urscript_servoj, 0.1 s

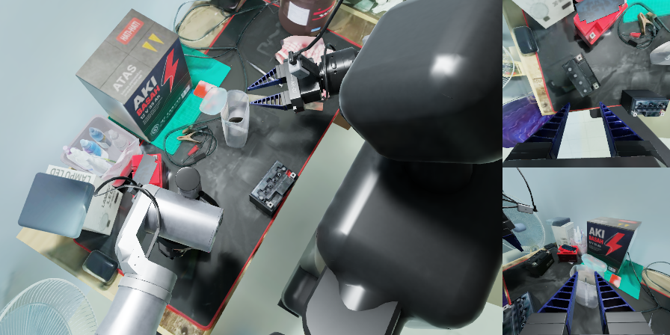R joints 18 -60 21 -137 -5 8 -59, 332 -127 212, 75 61 -24, 63 -77 1, 34. L joints -75 77 -73 -132 77 75 19, 294 196 170, 14 -2 -99, -11 -99 0, 59. Camera 132 225 1010, 14 -25 -96, -86 -51 1
servoj([0.3115, -1.0457, 0.3749, -2.3981, -0.0842, 0.1413, -1.0272]) # right
rq_move(172) # right
servoj([-1.3063, 1.3361, -1.2711, -2.2998, 1.3445, 1.3142, 0.3347]) # left
rq_move(109) # left

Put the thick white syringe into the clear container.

servoj([0.4297, -1.1097, 0.2667, -2.4866, -0.1033, 0.1244, -0.9998]) # right
rq_move(170) # right
rq_move(106) # left
